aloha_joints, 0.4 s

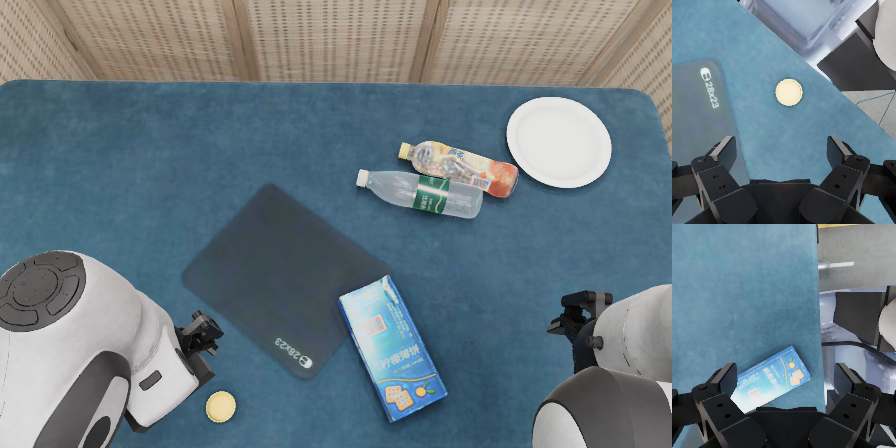R joints 1 -40 -1 -154 0 112 44, 323 -248 293, -3 1 -100, -100 -1 3, 85. L joints -14 -37 10 -170 0 129 81, 275 205 173, -9 -9 -99, -74 68 1, 80. Camera 250 8 867, 35 3 -94, 13 -99 2
[-0.242, -0.638, 0.169, -2.976, 0.008, 2.258, 1.413, 0.94, 0.014, -0.700, -0.014, -2.693, 0.004, 1.960, 0.774, 1.00]

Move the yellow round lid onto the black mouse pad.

[-0.351, -0.499, 0.238, -3.051, -0.007, 2.423, 1.646, 0.94, 0.014, -0.700, -0.014, -2.693, 0.004, 1.960, 0.774, 1.00]
